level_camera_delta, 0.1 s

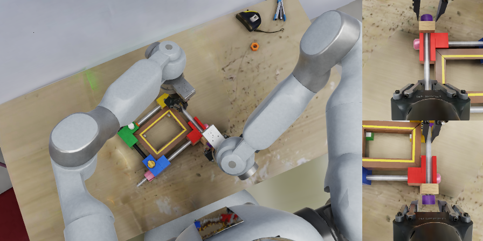R 103 1189 185, -10 96 26, 76 -10 64, 43. L 7 1193 303, 17 97 -20, -76 0 -65, 13. Camera 1239, 0 98 22, 100 0 0

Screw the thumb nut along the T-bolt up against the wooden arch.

R495502502512499487501 L500500500500500500487
